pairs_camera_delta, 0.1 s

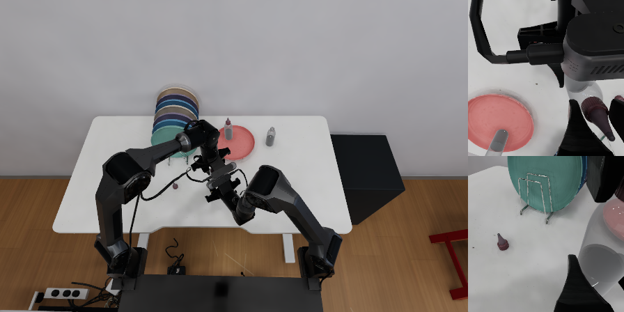R -76 96 1008, -49 -44 75, 84 -47 28, 38. L -78 50 937, 2 53 85, -87 43 -25, 34. Camera 1011, -1 -53 -85

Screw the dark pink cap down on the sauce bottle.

R: grip=-38 | L: position x=+0 y=-1 z=-1 rotation rx=-1.5 ry=-18.2 rz=-28.6 grip=+1
